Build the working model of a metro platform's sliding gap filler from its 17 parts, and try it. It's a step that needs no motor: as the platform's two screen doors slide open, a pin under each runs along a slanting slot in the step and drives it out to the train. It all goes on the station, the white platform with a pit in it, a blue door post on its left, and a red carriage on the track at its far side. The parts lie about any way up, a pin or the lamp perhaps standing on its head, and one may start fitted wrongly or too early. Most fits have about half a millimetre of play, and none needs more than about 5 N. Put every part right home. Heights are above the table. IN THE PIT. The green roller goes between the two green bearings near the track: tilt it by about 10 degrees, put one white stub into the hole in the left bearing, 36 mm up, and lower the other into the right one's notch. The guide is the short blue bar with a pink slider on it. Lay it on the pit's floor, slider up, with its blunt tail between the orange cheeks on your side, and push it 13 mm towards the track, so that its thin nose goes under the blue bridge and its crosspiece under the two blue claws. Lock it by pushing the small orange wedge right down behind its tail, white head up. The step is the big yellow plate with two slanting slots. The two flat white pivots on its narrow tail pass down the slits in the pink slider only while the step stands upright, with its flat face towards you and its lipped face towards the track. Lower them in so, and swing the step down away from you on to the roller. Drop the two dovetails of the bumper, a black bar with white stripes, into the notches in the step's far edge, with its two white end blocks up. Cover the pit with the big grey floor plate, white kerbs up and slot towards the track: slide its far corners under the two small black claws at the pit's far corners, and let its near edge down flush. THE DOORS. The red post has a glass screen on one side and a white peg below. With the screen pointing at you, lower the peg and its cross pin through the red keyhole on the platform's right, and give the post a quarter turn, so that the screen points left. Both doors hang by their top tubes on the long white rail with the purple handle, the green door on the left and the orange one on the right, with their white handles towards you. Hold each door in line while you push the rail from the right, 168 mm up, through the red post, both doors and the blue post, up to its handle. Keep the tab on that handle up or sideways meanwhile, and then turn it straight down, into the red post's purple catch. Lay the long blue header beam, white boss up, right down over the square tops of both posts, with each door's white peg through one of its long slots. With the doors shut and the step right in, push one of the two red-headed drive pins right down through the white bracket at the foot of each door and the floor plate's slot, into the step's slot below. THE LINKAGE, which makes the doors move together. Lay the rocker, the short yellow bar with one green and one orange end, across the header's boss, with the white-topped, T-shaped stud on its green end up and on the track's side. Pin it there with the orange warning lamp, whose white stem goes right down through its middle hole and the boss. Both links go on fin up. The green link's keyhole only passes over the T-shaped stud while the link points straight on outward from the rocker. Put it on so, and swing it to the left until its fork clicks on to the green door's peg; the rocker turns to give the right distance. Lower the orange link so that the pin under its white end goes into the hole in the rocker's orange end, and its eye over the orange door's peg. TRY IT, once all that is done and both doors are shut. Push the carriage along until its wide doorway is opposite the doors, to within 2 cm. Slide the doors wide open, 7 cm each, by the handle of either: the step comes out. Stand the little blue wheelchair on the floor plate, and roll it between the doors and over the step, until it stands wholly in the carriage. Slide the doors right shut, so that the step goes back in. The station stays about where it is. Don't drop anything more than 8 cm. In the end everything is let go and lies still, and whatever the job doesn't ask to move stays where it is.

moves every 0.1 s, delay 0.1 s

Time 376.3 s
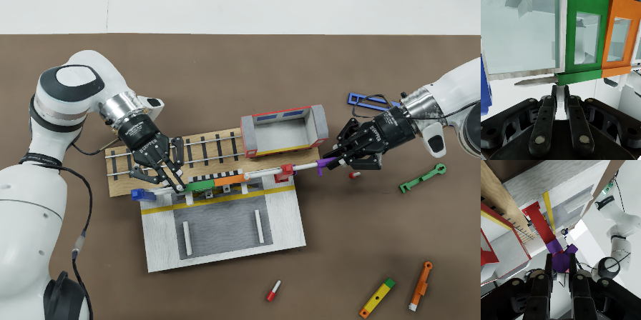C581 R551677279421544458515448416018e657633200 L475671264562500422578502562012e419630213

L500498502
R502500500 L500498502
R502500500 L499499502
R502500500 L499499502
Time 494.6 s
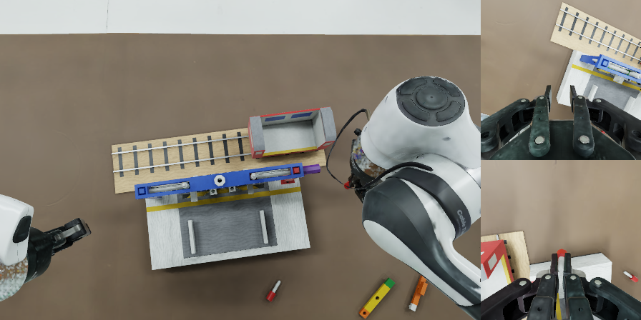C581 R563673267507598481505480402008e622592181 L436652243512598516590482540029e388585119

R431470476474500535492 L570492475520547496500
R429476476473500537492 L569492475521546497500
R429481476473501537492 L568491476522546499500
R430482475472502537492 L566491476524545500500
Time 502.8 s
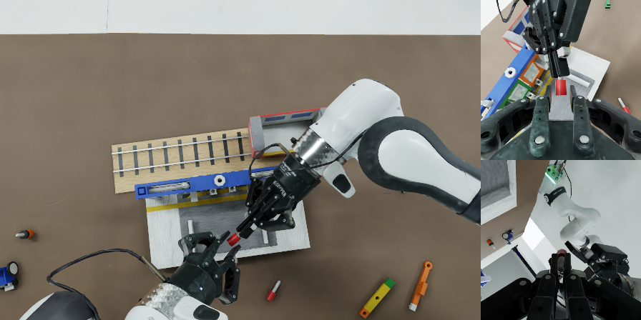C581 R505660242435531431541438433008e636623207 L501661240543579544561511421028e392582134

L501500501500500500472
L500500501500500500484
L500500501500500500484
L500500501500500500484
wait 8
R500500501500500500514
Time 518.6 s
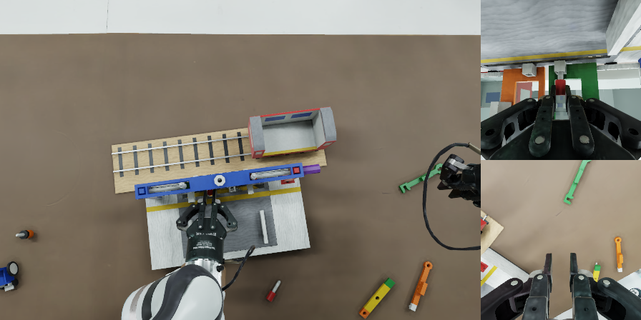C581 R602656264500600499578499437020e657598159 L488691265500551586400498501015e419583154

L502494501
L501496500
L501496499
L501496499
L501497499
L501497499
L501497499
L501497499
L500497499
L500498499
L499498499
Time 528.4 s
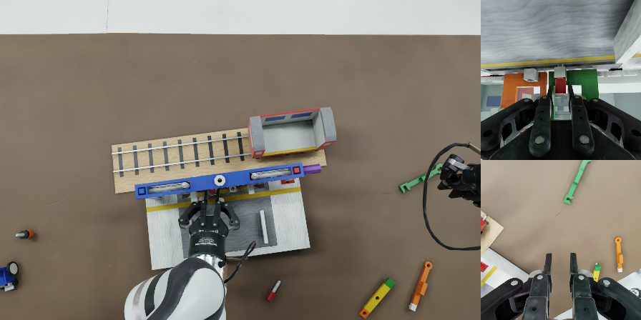C581 R602656264500600499578499437020e657598159 L489695266501553585400499502022e421584156

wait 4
L501494492
L500488484
L502478471498498497500
L503470459497495493500
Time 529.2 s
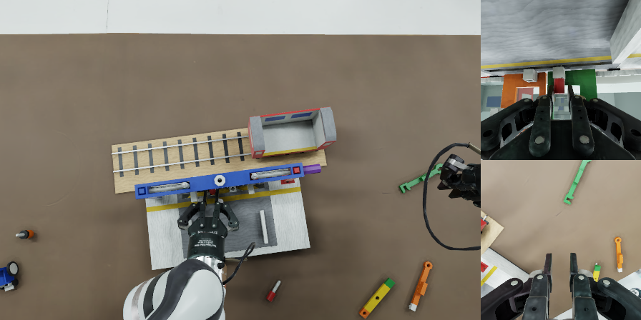C581 R602656264500600499578499437020e657598159 L489694264501553585400499502022e420583155

L510476453492488482500
L514485451488481472500
L519497452484474464522
L522505454482469460522
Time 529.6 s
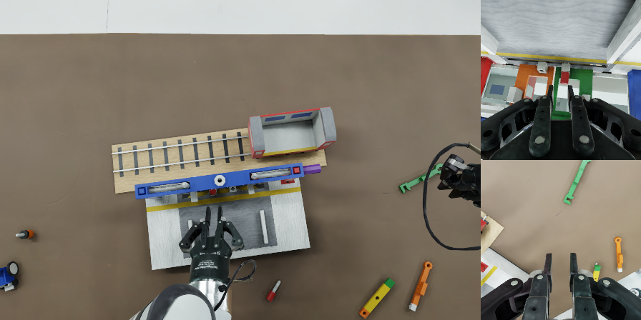C581 R602656264500600499578499437020e657598159 L491687253500559580402516489022e415581146

L525509455480465459522
L527510455480463460509
L528510455480461461500
L529508455480459463500
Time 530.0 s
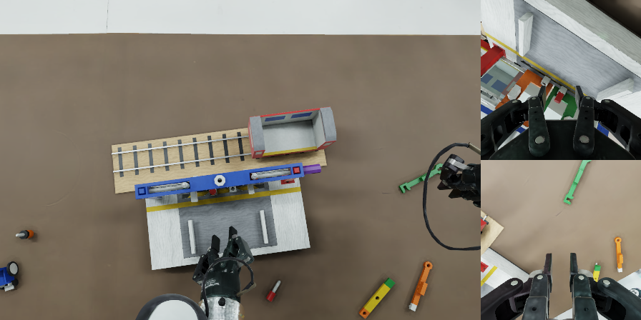C581 R602656264500600499578499437020e657598159 L497690240501574568425545452045e413581143

L529507456480457465500
L530505457480456467500
L530504458480454470500
L531504458480452472500
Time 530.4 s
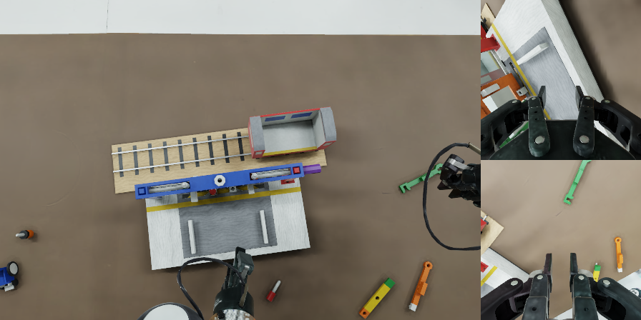C581 R602656264500600499578499437020e657598159 L504693227503585552471550419045e413581141

L531504458479451476500
L532505458478450478500
L534506458478449481500
L535508458477448483500
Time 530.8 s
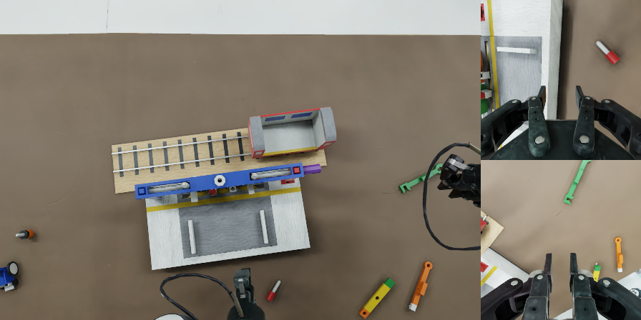C581 R602656264500600499578499437020e657598159 L510694214505593535526533409045e414581140

L535510460478451487500
L535512462478453489500
L532519470482462492500
L530525477485470495500
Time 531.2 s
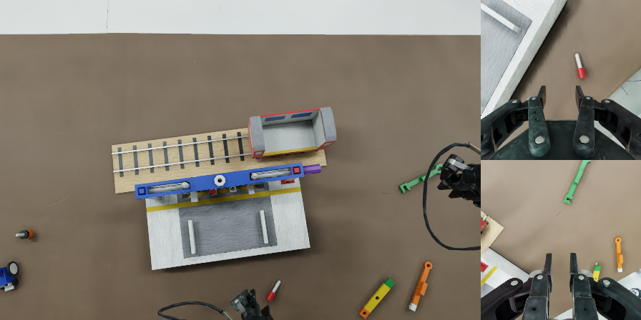C581 R602656264500600499578499437020e657598159 L516695203506598520569510429045e416581141

L524530486489482497500
L521532492492489498500
L520524495494494498500
L518516496495496498500
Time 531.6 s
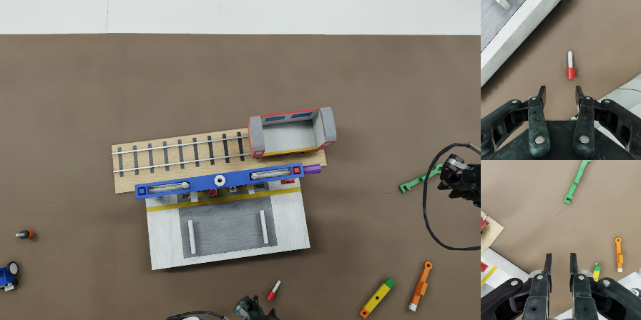C581 R602656264500600499578499437020e657598159 L519701200506599513581503442045e420582144

L517509497496497498500
L516504497497497498500
L516503497497497498500
L515504497497497498500
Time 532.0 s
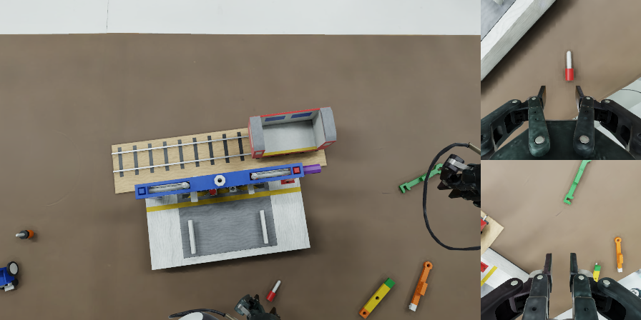C581 R602656264500600499578499437020e657598159 L520703200506599512582502443045e422582146

L514504497497498499500
L510505497
L507504498
L503502499
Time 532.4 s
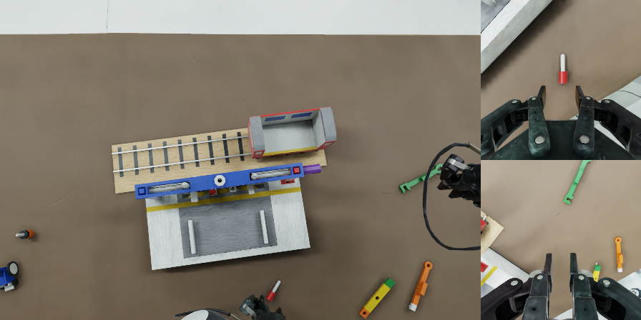C581 R602656264500600499578499437020e657598159 L523704199507599510583500444045e424583148

hold
L498498500
L497497499
L497498499
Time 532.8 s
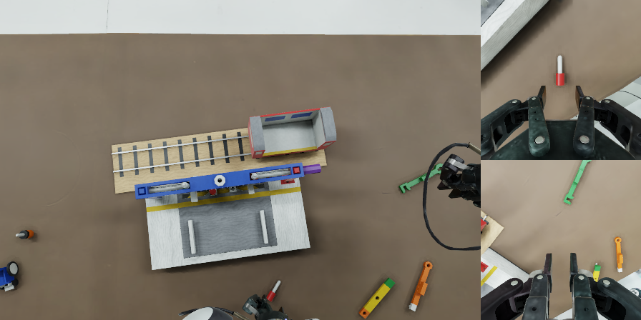C581 R602656264500600499578499437020e657598159 L524705199507599509583499444045e425583149

L497498499
L497498499
L497498499
L497498499
L497498499
L497509500
L497522501501499500500
L498530502
L500537504
L502535506
L503531507
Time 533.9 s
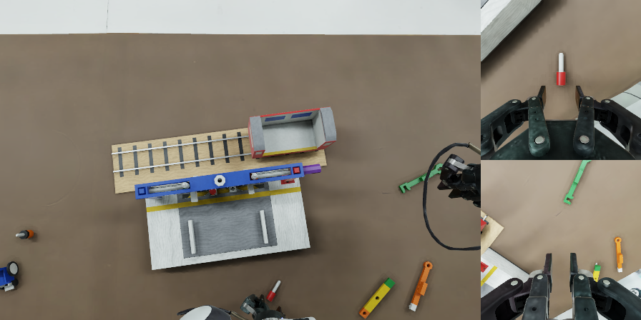C581 R602656264500600499578499437020e657598159 L523711198507599509584499446045e427584150

L503523507
L502515508
L501510508
L501508508
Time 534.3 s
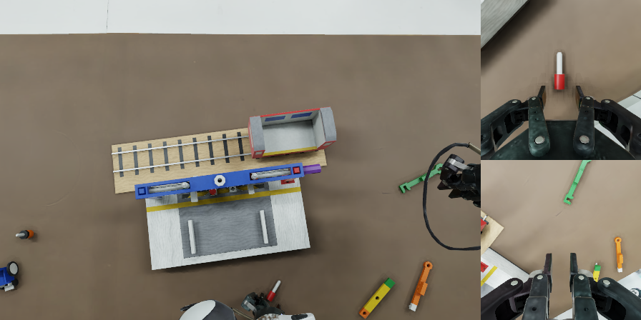C581 R602656264500600499578499437020e657598159 L524715198507599508584499446045e429585152

L501507508
L501507508
L501507507
L501507505
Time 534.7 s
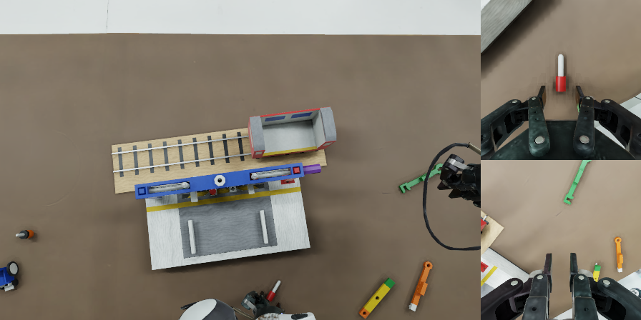C581 R602656264500600499578499437020e657598159 L524715199507599510584500445045e430585153

L501505503
L501502502
hold
L502497501
